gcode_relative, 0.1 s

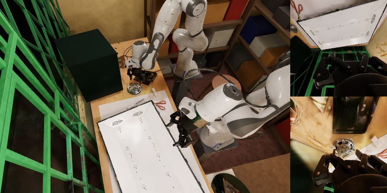R 417 -235 66, 14 15 -98, -76 65 -1, 84. L 349 366 402, 49 0 -87, -2 100 -1, 89. Camera 522 613 1147, -11 -54 -84, -98 21 0

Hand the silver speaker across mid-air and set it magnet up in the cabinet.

T1 G91 G1 X0.0 Y0.0 Z0.0 A0.0 B0.0 C0.0 S83.9
